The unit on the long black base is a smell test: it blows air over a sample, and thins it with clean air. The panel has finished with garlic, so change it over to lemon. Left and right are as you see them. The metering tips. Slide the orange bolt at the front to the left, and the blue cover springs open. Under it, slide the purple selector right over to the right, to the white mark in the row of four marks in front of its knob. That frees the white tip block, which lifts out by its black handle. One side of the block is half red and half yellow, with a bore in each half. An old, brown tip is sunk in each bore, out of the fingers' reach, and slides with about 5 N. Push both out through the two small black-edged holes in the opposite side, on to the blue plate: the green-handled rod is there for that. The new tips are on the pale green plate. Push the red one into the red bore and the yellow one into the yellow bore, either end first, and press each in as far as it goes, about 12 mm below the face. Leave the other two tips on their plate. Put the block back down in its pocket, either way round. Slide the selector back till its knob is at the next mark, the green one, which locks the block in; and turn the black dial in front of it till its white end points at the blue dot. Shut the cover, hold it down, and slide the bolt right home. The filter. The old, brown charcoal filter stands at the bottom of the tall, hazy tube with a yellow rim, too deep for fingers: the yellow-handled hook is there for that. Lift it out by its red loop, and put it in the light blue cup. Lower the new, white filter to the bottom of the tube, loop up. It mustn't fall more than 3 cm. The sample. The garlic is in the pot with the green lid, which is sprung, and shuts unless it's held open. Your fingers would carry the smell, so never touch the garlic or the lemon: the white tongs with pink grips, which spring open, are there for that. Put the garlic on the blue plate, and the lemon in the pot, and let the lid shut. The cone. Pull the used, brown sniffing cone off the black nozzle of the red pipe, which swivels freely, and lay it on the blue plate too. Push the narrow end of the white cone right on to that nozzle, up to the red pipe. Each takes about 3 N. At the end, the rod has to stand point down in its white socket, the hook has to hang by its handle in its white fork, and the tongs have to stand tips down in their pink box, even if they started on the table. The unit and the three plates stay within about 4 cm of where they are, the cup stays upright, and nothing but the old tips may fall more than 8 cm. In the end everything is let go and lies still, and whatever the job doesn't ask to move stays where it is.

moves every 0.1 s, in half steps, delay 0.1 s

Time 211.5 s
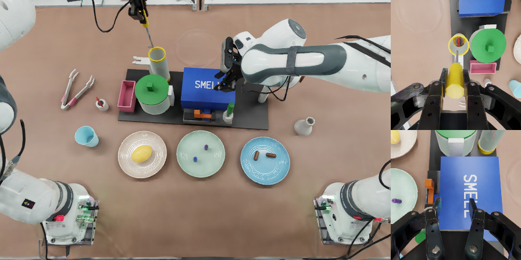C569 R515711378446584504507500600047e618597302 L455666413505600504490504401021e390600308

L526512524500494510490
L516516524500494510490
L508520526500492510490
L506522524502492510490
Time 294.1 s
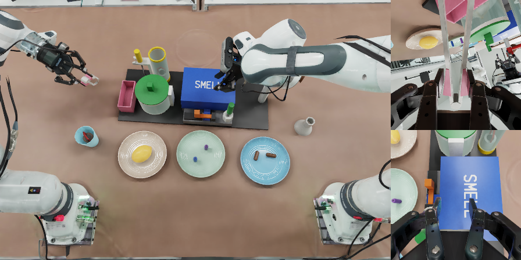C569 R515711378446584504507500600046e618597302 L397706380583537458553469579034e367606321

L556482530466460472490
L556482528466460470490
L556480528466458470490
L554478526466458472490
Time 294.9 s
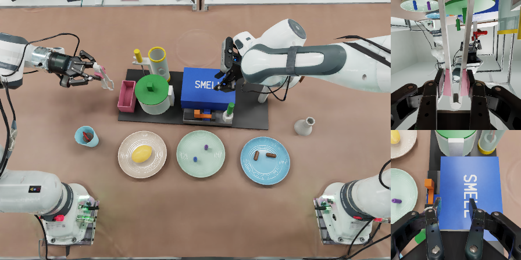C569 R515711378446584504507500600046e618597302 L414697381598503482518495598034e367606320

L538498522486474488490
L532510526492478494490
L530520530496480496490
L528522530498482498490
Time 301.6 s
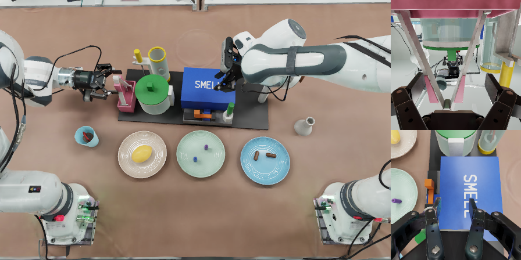C569 R515711378446584504507500600046e618597302 L423722388599515494506499600085e370612327

L500466472502502556500
R476502502 L496468466500500556500
R454504504 L494470464500498556500
R428506505 L494474462500498554500
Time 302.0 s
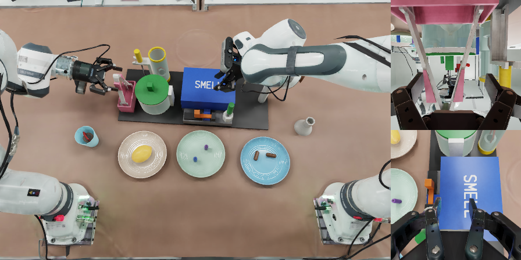C569 R513710378446584503506500600046e617598303 L423720388591541494507499600085e373602315

R408512509 L492476464500498554500
R396518515 L492478464500498554500
R392524523 L492480466502498552500
R392526527 L494482468502498552500
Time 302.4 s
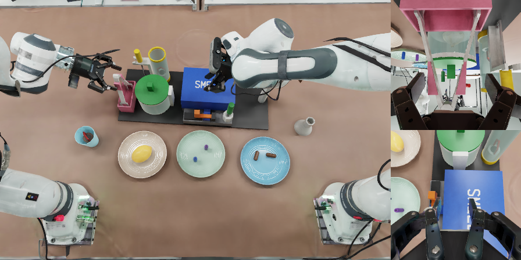C569 R501709377446584502504500600046e613601307 L422719387576564495508499600085e375596303

R392526527 L496484468502498552500
R392526527 L496486470502498552500
R392524527500506498500 L496488472504498552500
R390524525 L494490474504496552500
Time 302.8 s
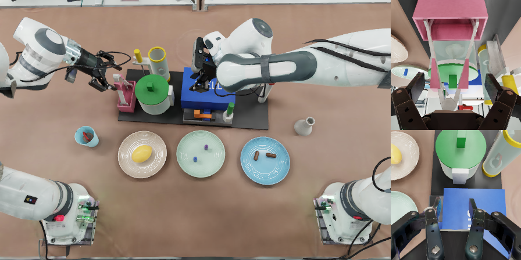C569 R487711378446584503505500600046e606606312 L422719386556583495508501600085e376593295

R390524523 L494492476504496552500
R390524521 L494494478506496550500
R392526521 L494494480506496550500
R394526521 L492496480506496550500
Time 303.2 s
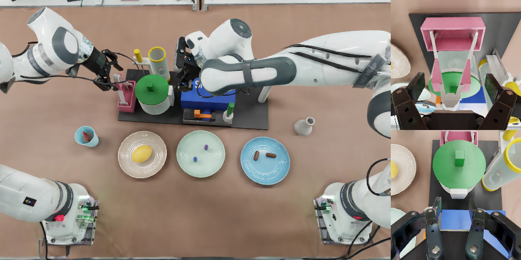C569 R475711379446584503505500600046e599612315 L422720386535594496508501600085e377592291

R394526521 L492496482506496550500
R398534521 L494496484508496550500
R404540521 L496496490508496548500
R416550519 L498504494508496534500
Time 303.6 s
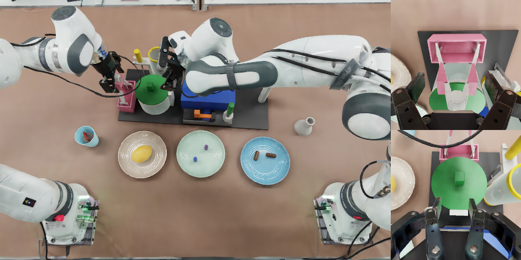C569 R462713380446584503505500600046e591620318 L421721384509600498508501600085e379592290

R428556519 L498512498504496520500
R448550518 L494516498500498512500
R458548516 L490514502500498508500
R466542514 L492508504500496506500
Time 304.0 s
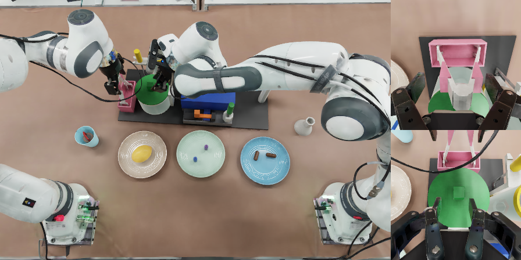C569 R454718381446584502505501600046e585628320 L422723383502600499508501600085e380592291

R470540510502504496500 L494502506
R476534508502504496500 L494498506
R476534508502504496500 L494496508
R478534508500504496500 L494496506
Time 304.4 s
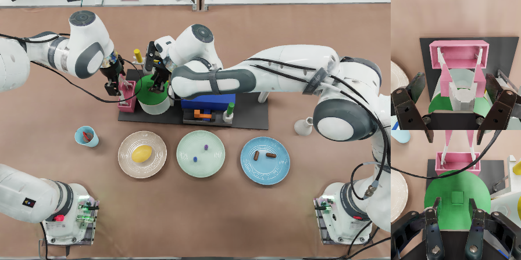C569 R452721382446584502505500600046e583631321 L422724383502600499508501600085e380593291

R478536508500504496500 L494496506
R478538508500504496500 L494498506
R480536508502506496500 L494498506
R482530506502506496500 L494498506
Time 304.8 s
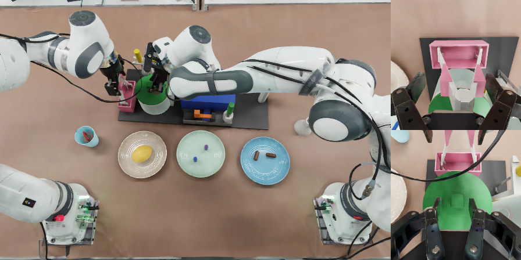C569 R451723382446584502505501600046e582633321 L422724383502600499508501600085e380593291

R486526506502506496500 L494498506
R488520504 L494498506
R490520506 L496498506
R490520506 L498498504
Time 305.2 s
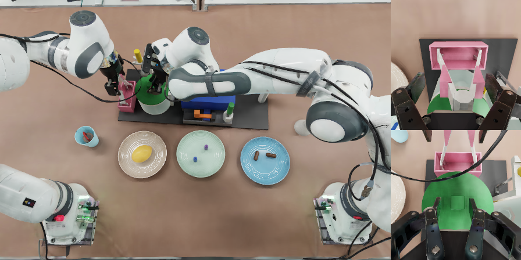C569 R450723382446584502505501600046e581634321 L421724383500600500507500600085e380593291

R490520506
R490520504
R490522504
R492522504
